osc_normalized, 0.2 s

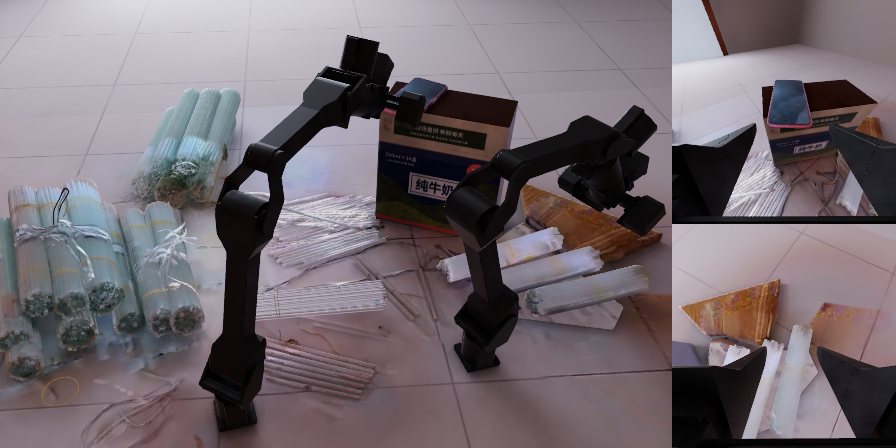R 93 -515 194, 15 -51 -85, -95 -31 2, 58. L 374 -169 335, 62 -66 -43, -73 -69 0, 85. Camera -703 251 945, 75 -22 -62, -28 -96 0

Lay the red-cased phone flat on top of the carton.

[0.000, 0.000, 0.000, 0.000, 0.000, 0.000, -0.36, -0.078, 0.083, 0.034, 0.000, 0.000, 0.000, -1.00]
